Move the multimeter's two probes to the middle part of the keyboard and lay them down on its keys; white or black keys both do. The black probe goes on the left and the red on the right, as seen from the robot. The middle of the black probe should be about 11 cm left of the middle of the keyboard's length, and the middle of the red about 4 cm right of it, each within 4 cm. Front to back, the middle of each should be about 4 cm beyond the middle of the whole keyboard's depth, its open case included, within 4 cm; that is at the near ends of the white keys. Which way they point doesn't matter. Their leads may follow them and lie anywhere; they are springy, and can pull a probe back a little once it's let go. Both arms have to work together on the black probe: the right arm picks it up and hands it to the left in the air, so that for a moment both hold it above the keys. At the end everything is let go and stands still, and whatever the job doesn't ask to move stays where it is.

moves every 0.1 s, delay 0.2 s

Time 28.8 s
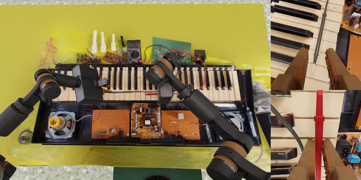C569 R524719331500600500503500400006e567656268 L471710333563576515524500403017e380673262

hold
hold
hold
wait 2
R501500500500500500514
R500500500500500500509
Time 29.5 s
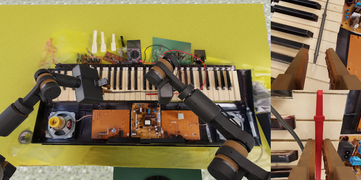C569 R524719332501600500503500400006e569657269 L471710333563576515524500403017e380673262

R500501500500500500505
hold
hold
hold
hold
